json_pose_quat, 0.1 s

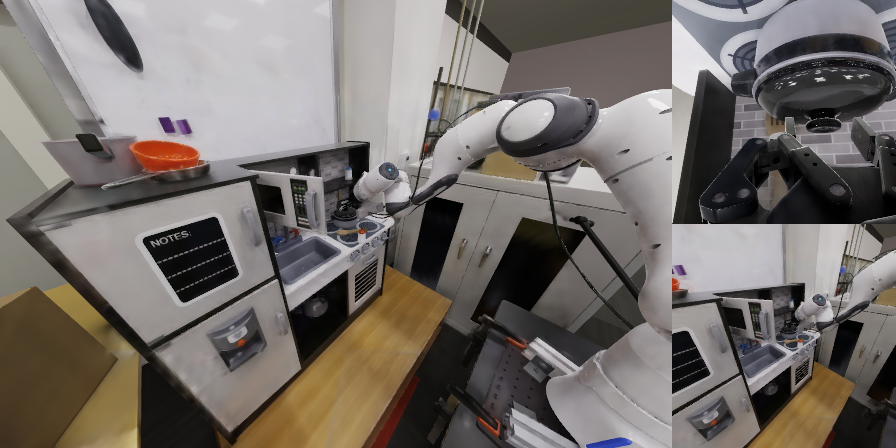R 840 -135 92, 76 -12 -64, 16 99 1, 56. Camera 227 451 464, 67 -57 -48, -67 -74 -4
{"arm": {"position": [0.840, -0.135, 0.092], "rotation": [0.422, 0.075, 0.903, -0.030], "gripper": 0.056}}

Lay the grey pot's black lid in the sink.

{"arm": {"position": [0.839, -0.137, 0.092], "rotation": [0.422, 0.073, 0.903, -0.035]}}
